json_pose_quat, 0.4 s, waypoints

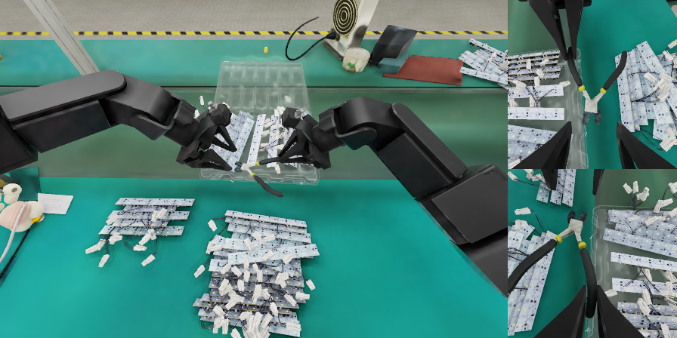R 493 -34 121, 1 71 -71, 100 -1 0, 11. L 474 85 148, -11 -70 -71, -99 17 0, 45. Base. Camera 217 26 544, 50 1 -87, 1 -100 -1
{"right": {"position": [0.493, -0.034, 0.121], "rotation": [0.269, -0.656, -0.651, -0.273], "gripper": 0.011}, "left": {"position": [0.474, 0.085, 0.148], "rotation": [0.291, 0.596, -0.706, 0.249], "gripper": 0.045}, "base": [0.000, 0.000, 0.000]}

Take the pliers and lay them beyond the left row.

{"right": {"gripper": 0.000}, "left": {"position": [0.475, 0.054, 0.122], "rotation": [0.293, 0.593, -0.706, 0.254], "gripper": 0.046}}
